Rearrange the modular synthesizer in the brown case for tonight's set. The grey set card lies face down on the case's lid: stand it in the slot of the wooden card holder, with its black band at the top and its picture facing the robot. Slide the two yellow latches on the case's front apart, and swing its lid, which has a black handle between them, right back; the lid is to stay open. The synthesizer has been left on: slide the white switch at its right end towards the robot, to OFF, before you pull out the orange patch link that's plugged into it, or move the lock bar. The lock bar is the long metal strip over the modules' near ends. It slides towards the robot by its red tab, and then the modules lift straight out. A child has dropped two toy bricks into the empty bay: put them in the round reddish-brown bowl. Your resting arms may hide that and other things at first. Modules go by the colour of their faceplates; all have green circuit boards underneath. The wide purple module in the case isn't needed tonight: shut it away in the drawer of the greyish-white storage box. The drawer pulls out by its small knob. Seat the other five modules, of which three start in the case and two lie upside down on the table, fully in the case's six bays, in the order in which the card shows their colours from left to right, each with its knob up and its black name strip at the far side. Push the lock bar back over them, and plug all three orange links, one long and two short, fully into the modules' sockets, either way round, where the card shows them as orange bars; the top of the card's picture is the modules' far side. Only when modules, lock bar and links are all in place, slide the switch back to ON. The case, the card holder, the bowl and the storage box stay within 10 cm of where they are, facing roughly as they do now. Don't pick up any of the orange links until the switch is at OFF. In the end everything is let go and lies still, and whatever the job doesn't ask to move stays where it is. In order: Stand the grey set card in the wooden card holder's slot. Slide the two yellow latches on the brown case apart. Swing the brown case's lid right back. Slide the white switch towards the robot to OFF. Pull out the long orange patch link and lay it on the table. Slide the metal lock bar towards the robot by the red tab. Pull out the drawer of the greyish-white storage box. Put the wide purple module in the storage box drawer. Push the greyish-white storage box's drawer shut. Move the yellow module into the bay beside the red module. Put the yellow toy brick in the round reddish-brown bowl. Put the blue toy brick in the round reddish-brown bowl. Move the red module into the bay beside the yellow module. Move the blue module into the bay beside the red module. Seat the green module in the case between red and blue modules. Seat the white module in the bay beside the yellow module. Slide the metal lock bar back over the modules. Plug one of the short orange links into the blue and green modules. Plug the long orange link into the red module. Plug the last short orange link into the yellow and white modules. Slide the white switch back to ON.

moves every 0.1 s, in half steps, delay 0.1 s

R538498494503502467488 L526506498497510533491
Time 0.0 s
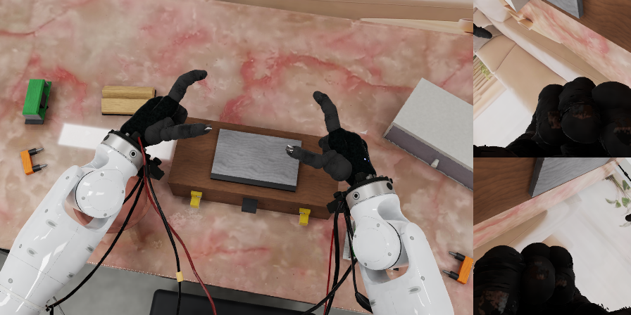C568 R529699339411521540459500409096e572675209 L481694348599512508491512599095e402676239

R575494489507506436488 L552512496496520565491
R593488484507506426485 L570496496499526573488
R590490483505506426489 L572496497499528573491
R589490485507506426486 L574498497497528573487
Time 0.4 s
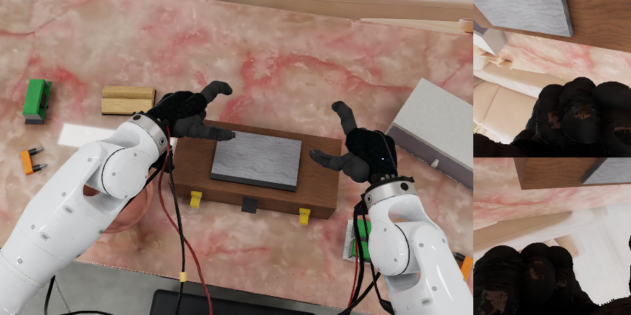C568 R547698337434559546461525411072e583669206 L492699346579561491499515599076e403672256

R586492483507504426490 L573498499497526575491
R584496481505504426485 L577498499497528575488
R586496481503504427490 L577500501497528575492
R584496481503506427486 L575502501499526575488
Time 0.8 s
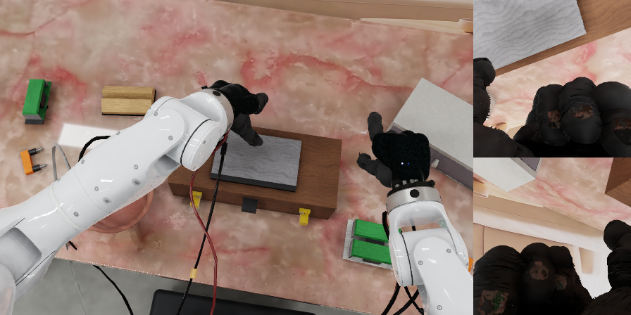C568 R566695335477582552477548415050e593660204 L505702345532592477507522597057e419664281

R584498483505506426489 L573504501497526575491
R545504489502502459500 L545500503499516545500
R513510492499500490500 L515494506502504512500
R501504496 L495500505
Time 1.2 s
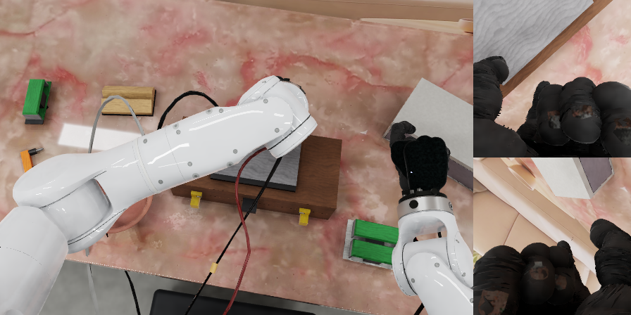C568 R577695333505583555492555417039e598654204 L515702345498597474511526596048e438654293

hold
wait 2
L500530500
L500560500
L499556496
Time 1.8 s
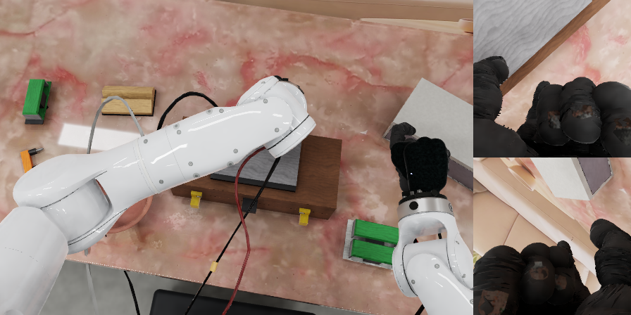C568 R577695332505584555492555417039e598654204 L515707346498597475510525596048e438655292

L499536496
L502526498
L499520494
L497510492
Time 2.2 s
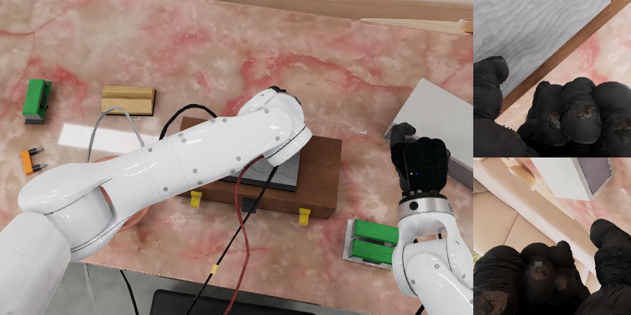C568 R577695332505584555492555417039e598654204 L514713345497596474510526596048e438657291

L492504487
L487504478
L481504464
L477504457
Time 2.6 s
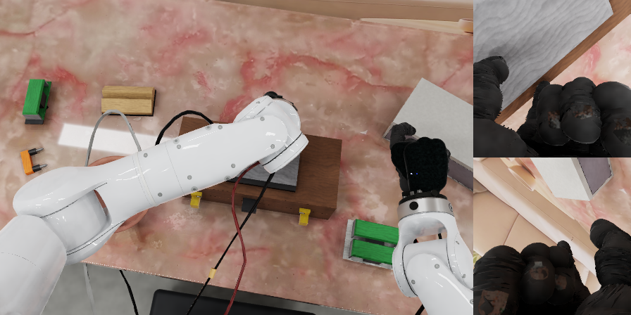C568 R577695332505584555492555417039e598654204 L512713342498597474510526596048e435659290

L486504472
L486504474
L483502470
L483504470
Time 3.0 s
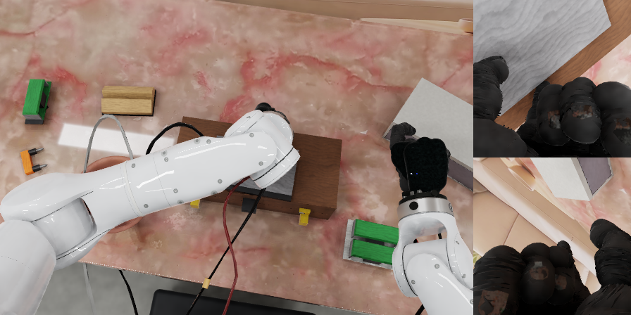C568 R577695332505584555492555417039e598654204 L509713337498597474510526596048e431660288

L491504481
L492504485
L491502483e484494504
L489502481e484494504
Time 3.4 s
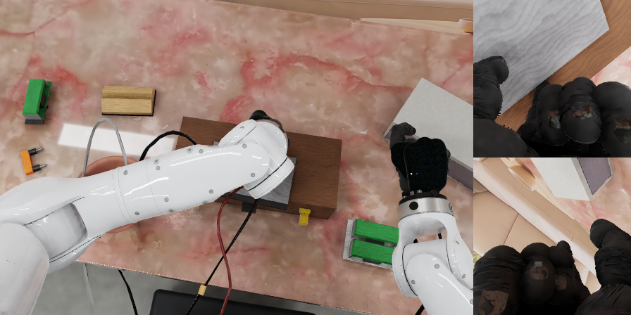C568 R577695332505584555492555417039e598654204 L507713333498597474510526596048e428661287

L489502483
L492502485
L492504485
L492504489
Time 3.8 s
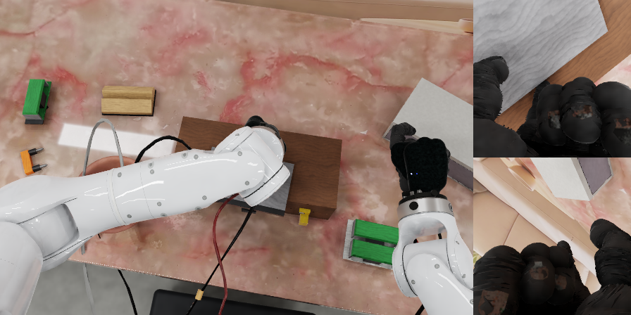C568 R577695332505584555492555417039e598654204 L506713330498597474510526596048e426660288

L497502492
L497502496
L499502496
L500502498
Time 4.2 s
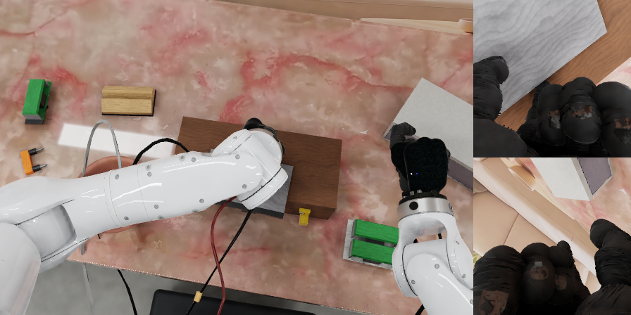C568 R577695332505584555492555417039e598654204 L505713329498597474510526596048e425661287

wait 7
L503490504
L505478507
L503458506
L501440506
L482440490536518483500
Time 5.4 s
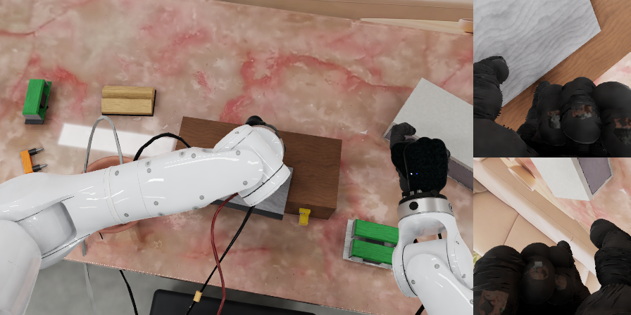C568 R577695332505584555492555417039e598654204 L505707329497596473510527596048e419659286

L464448477567534464500e351500449
L449476445569540461500e326496415
L447486441567540464500
L445506441567538464506
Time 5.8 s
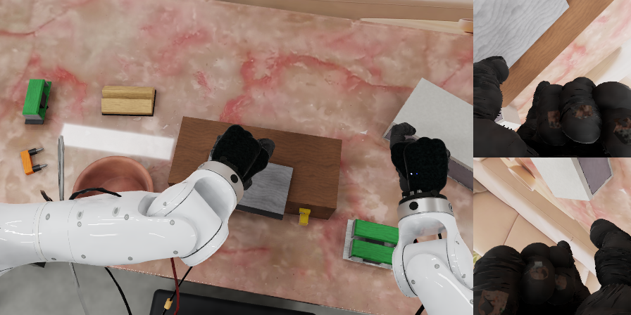C568 R577695332505584555492555417039e598654204 L498697324525594523535469588048e397658276

L441524446567538464506
L438538449573540463505e440490412
L432544447583544459500e476518419
L445538458562532471500e492520443
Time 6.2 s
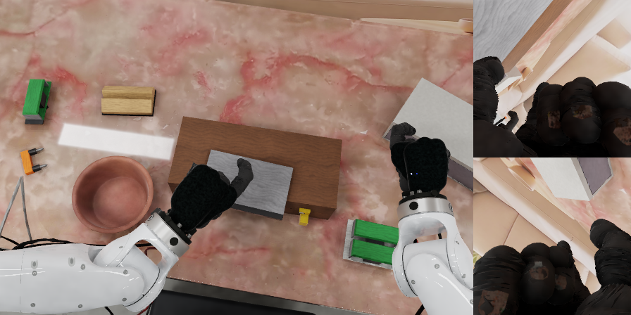C568 R577695332505584555492555417039e598654204 L492700317552571547539431560053e382655261

L455526468542520484500e496516462
L471520480521510495500e499508480
L490508498
L501494506
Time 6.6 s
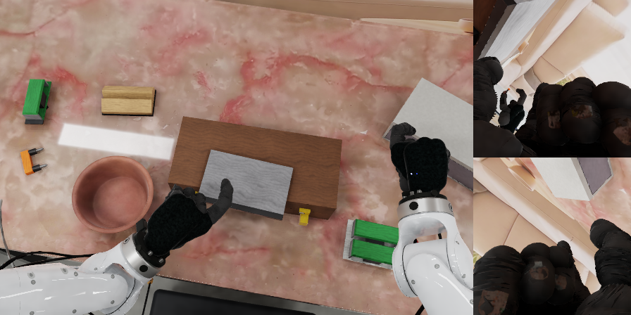C568 R577695332505584555492555417039e598654204 L486704313561558553539419544053e381657256

L501492506
L501492506
L501494506
L501494504
L500496502
hold
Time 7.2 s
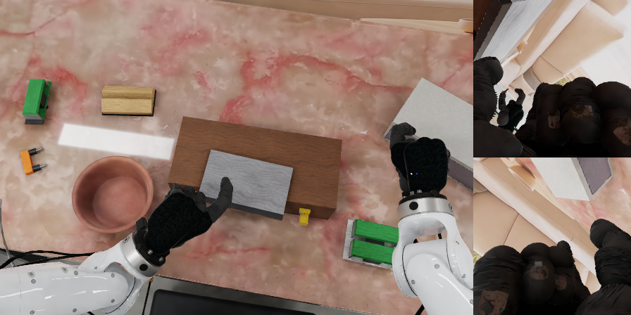C568 R577695332505584555492555417039e598654204 L486704313562557554538418543053e382657256

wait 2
L502530498
L503560493
L503566492
L504546497e524532470
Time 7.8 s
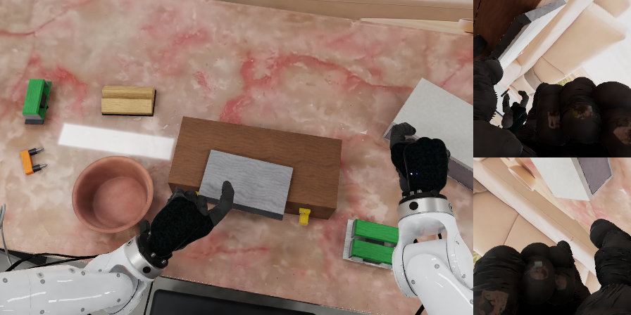C568 R577695332505584555492555417039e598654204 L487712313562557554538418542053e385661255

L505532505e522530468
L513518520
L527508530
L534500535
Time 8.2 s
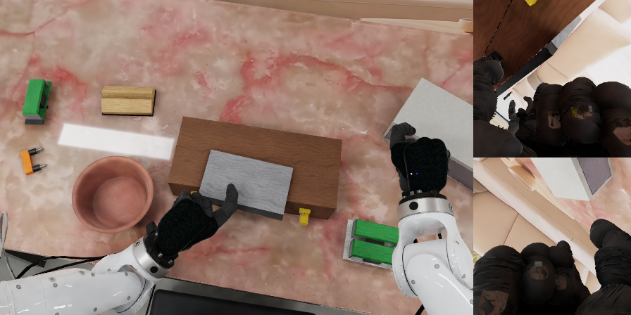C568 R577695332505584555492555417039e598654204 L490715316562557554538418543053e390666252

L532500538e531522504
L522496527e521516495
L509492517
L503488504498496500500
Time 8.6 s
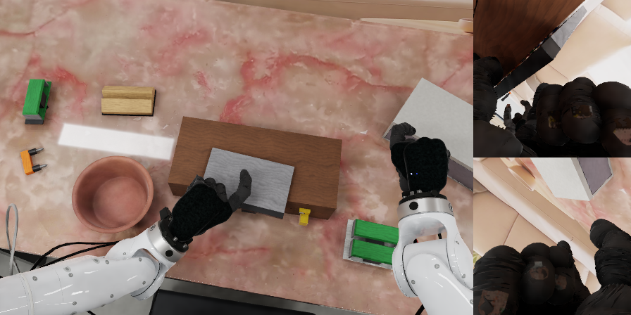C568 R577695332505584555492555417039e598654204 L495714322562557554538418543053e393669253

L502480498498494502500
L501472494493484507490
L504468489488474512490
L511460492486470514488e498506476
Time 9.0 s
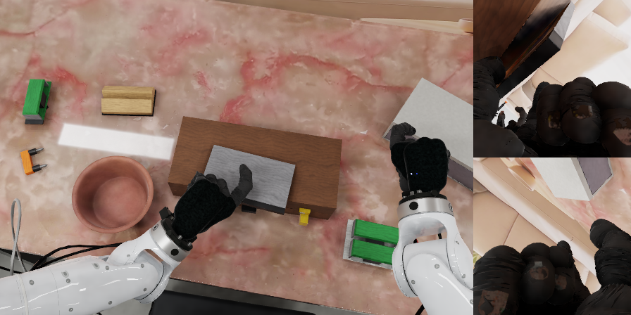C568 R577695332505584555492555417039e598654204 L494710322550563559538423551046e392668252

L512456500486470514492e512516472
L511462506485470510491
L514466510487474510494
L514474512489478510493
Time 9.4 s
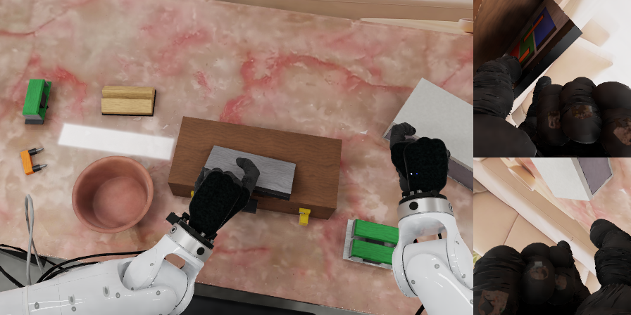C568 R577695332505584555492555417039e598654204 L496703323532572561534431564031e394670249

L512480514491482507500
L513494504496490503487
L512504496500498500489
L509516491
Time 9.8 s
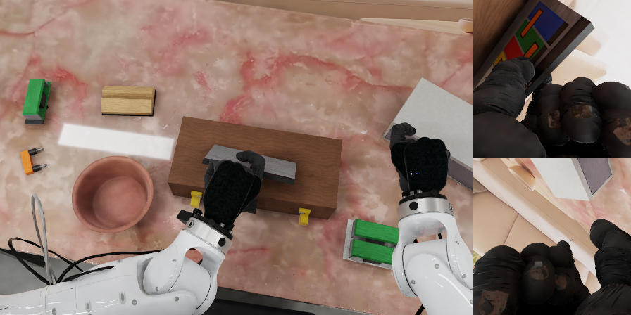C568 R577695332505584555492555417039e598654204 L499700325522576561530435570012e400674249

L505512491
L507510491498500500489
L507512491498500500489
L508516487
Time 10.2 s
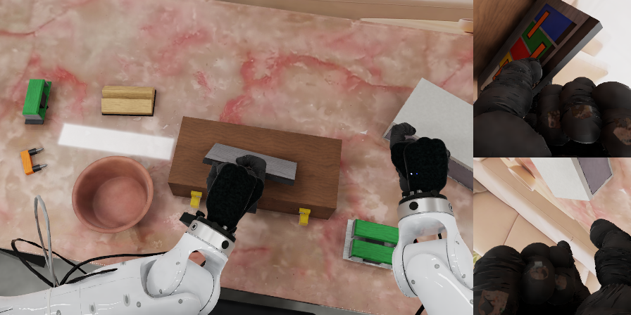C568 R577695332505584555492555417039e598654204 L500701324522576561530435570006e402675248

L506516489e508506487
L505514491
L499512494
L499510496
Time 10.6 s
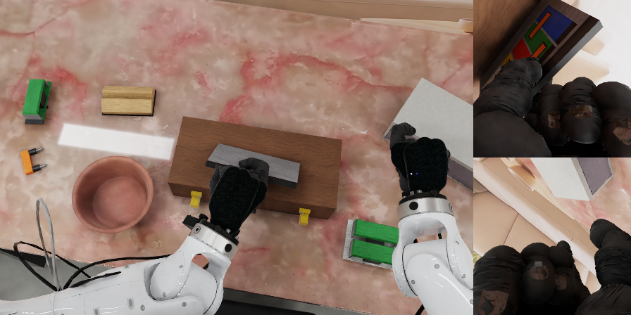C568 R577695332505584555492555417039e599654204 L501702323523576561530435570006e403675247

L499510496
L499510496
L499508496
L499508496
L499508496
L497508496
L497508496
R449500469488484488500 L494474501
R400500436478466475500 L490438503
R375508421476458471492 L463434538486496500498
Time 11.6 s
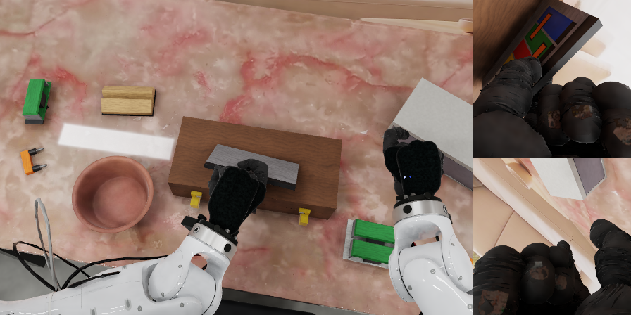C568 R571695329507586550502550414039e600652204 L500700323521577560531437571006e401674248

R379520421474458472492 L438452570474494502498
R390536429476464477495 L418458591472492504498
R404542441483472480500 L415458595472492504498
R409558447483474482500 L411458598472490504498
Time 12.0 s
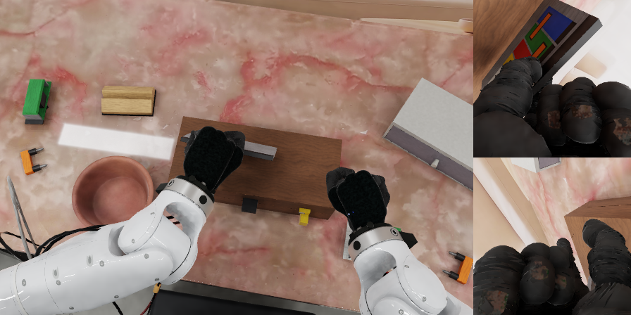C568 R548701313514592538534531411029e602648204 L487694335518590541530456585006e394669255

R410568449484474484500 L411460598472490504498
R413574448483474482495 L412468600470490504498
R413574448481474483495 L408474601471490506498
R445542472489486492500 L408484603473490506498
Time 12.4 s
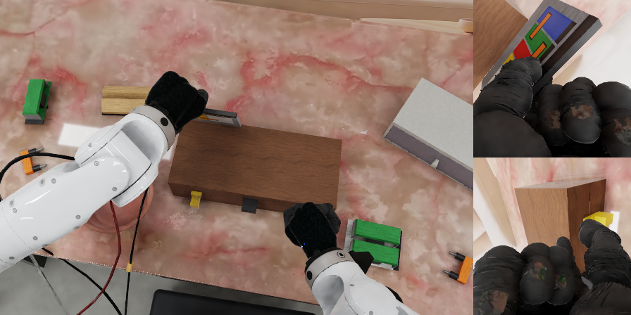C568 R529717301522593528557511419022e597656205 L468691354512598513526484595006e391661266

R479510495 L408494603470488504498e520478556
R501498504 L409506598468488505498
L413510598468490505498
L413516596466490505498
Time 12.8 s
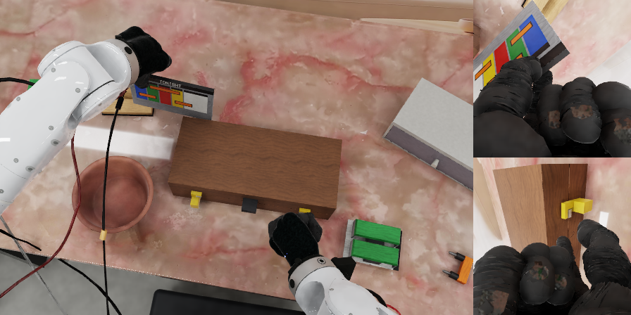C568 R527718300522594528558510419022e594659206 L452693370508599492522506597005e394656276

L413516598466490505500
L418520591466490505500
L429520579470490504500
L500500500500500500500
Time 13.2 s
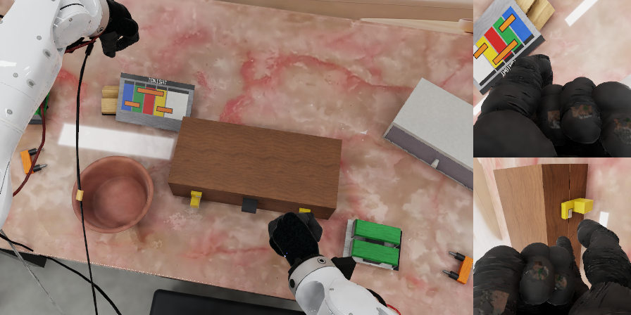C568 R527718300522594528558510419022e594659206 L433700389505594465515534593000e406646292

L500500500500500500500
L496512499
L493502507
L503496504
